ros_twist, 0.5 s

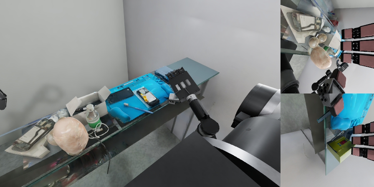R 480 -563 69, 81 27 -53, 43 -88 20, 76, tips -27 91 161, -6 167 191, -12 192 168, -13 212 140. L 588 174 282, -59 -78 19, -74 62 26, 40, tips -21 -99 156, -32 -139 155, -37 -159 131, -36 -177 103. Base. Head -36 41. Camera 96 -37 595, 61 -43 -66, -58 -82 0

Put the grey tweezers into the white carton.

right_twist: {linear: {x: -0.022, y: -0.020, z: -0.024}, angular: {x: 0.02, y: 0.05, z: -0.09}}
right_gripper: {position: 0.075}
right_thumb: {thumb_x: 0.000, thumb_y: 0.000, thumb_z: 0.000}
right_index: {index_x: 0.000, index_y: 0.000, index_z: 0.000}
right_middle: {middle_x: 0.000, middle_y: 0.000, middle_z: 0.000}
right_ring: {ring_x: 0.000, ring_y: 0.000, ring_z: 0.000}
left_twist: {linear: {x: 0.000, y: 0.000, z: 0.000}, angular: {x: 0.00, y: 0.00, z: 0.00}}
left_gripper: {position: 0.039}
left_thumb: {thumb_x: 0.000, thumb_y: 0.000, thumb_z: 0.000}
left_index: {index_x: 0.000, index_y: 0.000, index_z: 0.000}
left_middle: {middle_x: 0.000, middle_y: 0.000, middle_z: 0.000}
left_ring: {ring_x: 0.000, ring_y: 0.000, ring_z: 0.000}
cmd_vel: {linear: {x: 0.000, y: 0.000}, angular: {z: 0.000}}
head: {pan: 0.00, tilt: 0.00}
